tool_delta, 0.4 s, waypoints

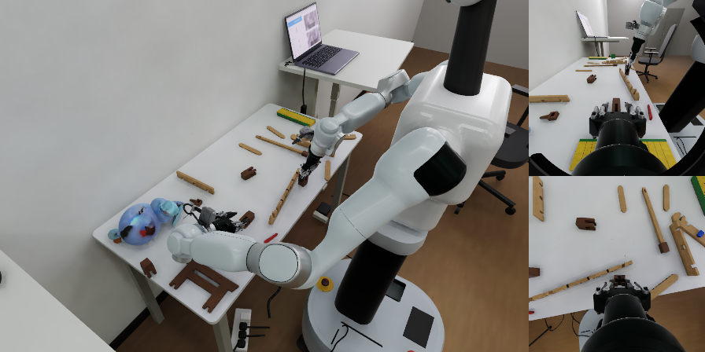R 163 926 1006, -19 96 19, 69 0 72, 30. L -87 900 771, 48 50 72, 83 1 -56, 48. Camera 962, 0 67 74, 100 0 0

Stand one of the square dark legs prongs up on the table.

R499500500500500500470 L493500505499500499499
